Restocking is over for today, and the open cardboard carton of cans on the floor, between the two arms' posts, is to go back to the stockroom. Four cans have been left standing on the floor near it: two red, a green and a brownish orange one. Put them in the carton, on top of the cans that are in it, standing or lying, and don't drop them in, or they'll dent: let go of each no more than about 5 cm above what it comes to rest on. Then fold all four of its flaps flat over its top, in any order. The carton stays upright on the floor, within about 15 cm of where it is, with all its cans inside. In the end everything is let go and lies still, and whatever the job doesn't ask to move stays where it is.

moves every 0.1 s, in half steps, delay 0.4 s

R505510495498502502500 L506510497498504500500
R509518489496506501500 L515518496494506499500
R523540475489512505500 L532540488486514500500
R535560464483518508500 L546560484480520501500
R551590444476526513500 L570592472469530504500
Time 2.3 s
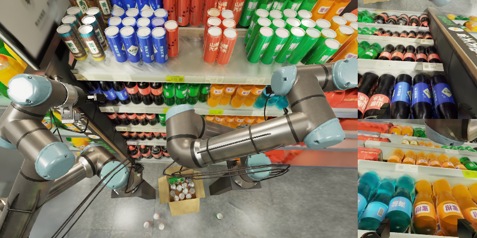C563 R600656359500588548400503495088 L407655350499587549400500497088

R565616430470532516500 L589618465463538505500
R577640415465540522500 L606642455457546509500
R587656404463544526500 L617656448452552510500
R587668398460548529500 L622666441450554514500
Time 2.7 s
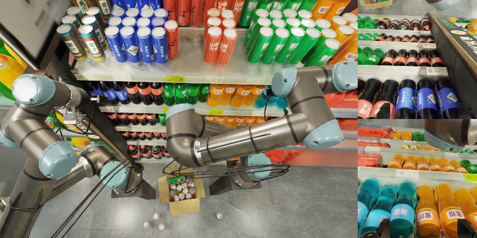C563 R603661356500590543400500500088 L411660348502590543400500503088

R588674394462550532500 L623672435449556518500
R584676392462550532500 L622676431451558520500
R582678389464552534500 L620676426453560522500
R576680389468552534500 L615676422457560525500
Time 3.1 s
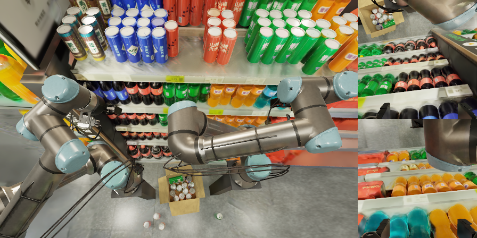C563 R612678346497595530402492517088 L425677343506597526403500523088

R572680388469554534500 L611678419459560525500
R565682387471554535500 L605678414462560528500
R560682389473556535500 L602678410464562528500
R552684388477556535500 L597678405468562530500
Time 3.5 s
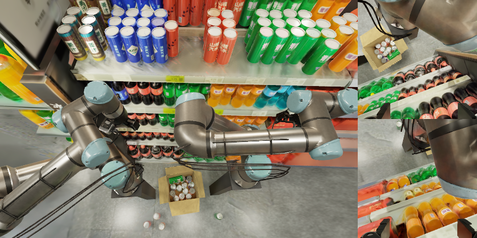C563 R623699333489598516409484539088 L440698335501600505411499546088

R546684387479558536500 L591680401470562531500
R537686384484558534500 L584680396474562529500
R531686383484560532500 L578680393478564530500
R521686382488560531500 L568680388480564528500
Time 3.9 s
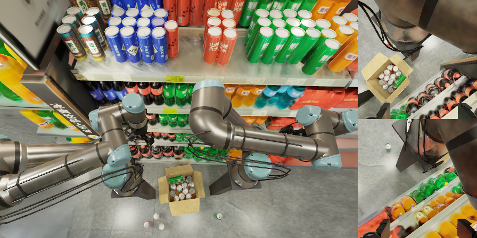C563 R632721320478597508424477561088 L453720325489599490426499567088

R515684381488560529500 L563678383484564528500
R507684380491562527500 L555678380487564527500
R501684381493562523500 L550680377489564525500
R493684382493562521500 L542680376493564521500
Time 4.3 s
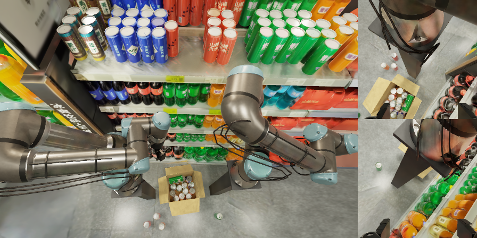C563 R637743306466594508445473579088 L464741313473595485446499584088

R486684383494562519500 L536680373494564519500
R480684385496562518500 L530682373496564516500
R474686386496562516500 L524682372496564514500
R469686389496562514500 L518682371499562512500
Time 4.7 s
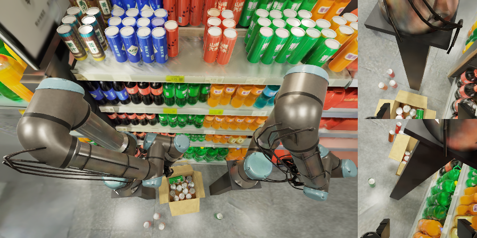C563 R638765291459590515470471591088 L471763299460591488471499596088

R467686391495562511500 L514684371499562510500
R463686395495562509500 L508684372499560508500
R459686396493562509500 L504686372499560506500
R454686400493560507500 L498688375500560504500
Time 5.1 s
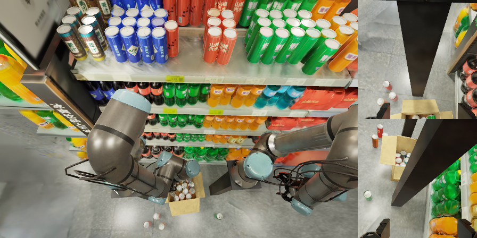C563 R636787277458587524496472596088 L476784284452588499497500600088

R450686401493560507500 L494688374498558502500
R447688407491558505500 L489690378498558500500
R445688408491558505500 L485692379498556498500
R442690412490556503500 L483692381497556496500
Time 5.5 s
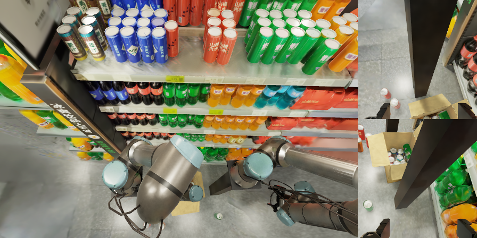C563 R632810264461586532522475594088 L477806268450586511522500597088

R440690416490556503500 L480694385497554496500
R437690420490554503500 L476694386495554495500
R435692423488554502500 L473696390495554493500
R435692427488554502500 L471698392493552493500
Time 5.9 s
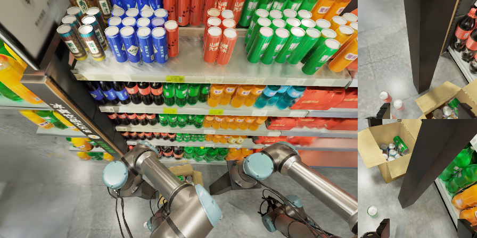C563 R626832252468587538544478587088 L476829253455586522545501589088

R434694429486552502500 L469698395493552493500
R434694433486552502500 L466700399491552493500
R433696437486552502500 L464700401491550493500
R431698441486550502500 L464702405489550491500
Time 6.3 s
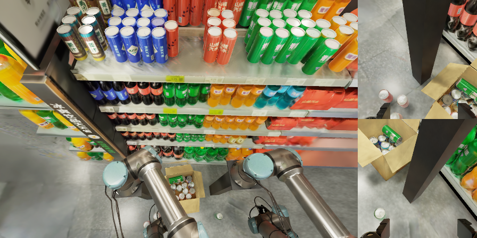C563 R619855242476588540563483576088 L474852239462588529564502577088

R430700445484550502500 L461704408489548491500
R430700451483548504500 L460706414487548490500
R431702455483548504500 L460708418487548492500
R430704461483548504500 L459710424487546492500
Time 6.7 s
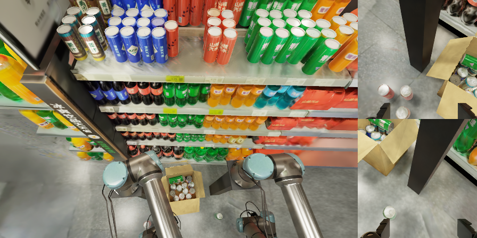C563 R611878234484591539578488561088 L470876226472590533579502562088

R432706465483546504500 L458710430487546492500
R435708472483544504500 L459714440487542492500
R438710478483542506500 L460716449487542492500
R445708489485538504500 L464714465487538494500
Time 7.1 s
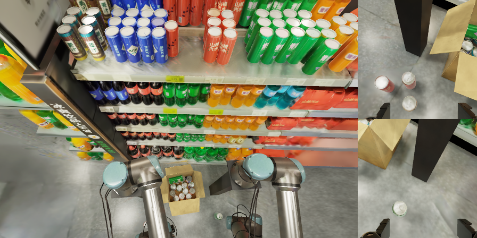C563 R603902227490593535589492545088 L465900216482593533589502545088

R450704498487534504500 L467710478489534495500
R461684509489528505500 L473688493490528497500
R470662516492522503500 L479668503492522497500
R480626518494516503500 L485630510494514497500
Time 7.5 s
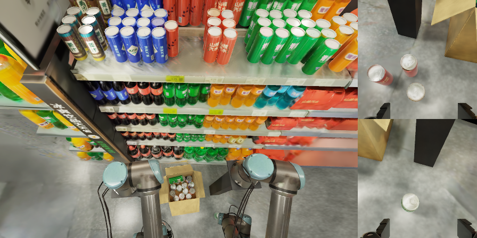C563 R595927224494595530596497528088 L461926208491595530596501528088

R488596517496512501500 L490600513496510498500
R494562513498508500500 L495564511498506500500
R497538510 L497538508
R499520506 L499520506
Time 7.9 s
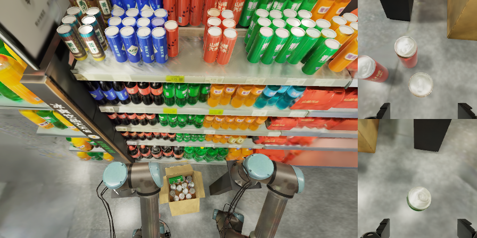C563 R590949224496596526598500518088 L457948207495596527599500517088

R500510504 L500510504
R500506502 L500506504
L500504504
hold
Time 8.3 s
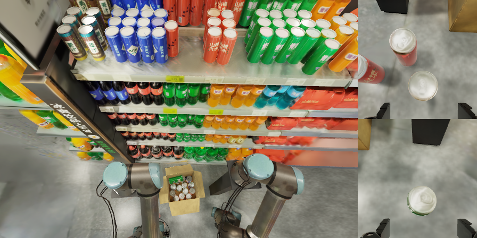C563 R589956226496597526599500515088 L457956207496597526599500515088

hold
hold
hold
hold
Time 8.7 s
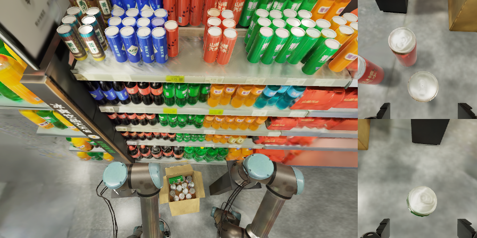C563 R589957226497597526599500514088 L457956208496596526599500514088

L499510510
L499520522
L498544530
L496564534
L496574532
L497578528
L497570524
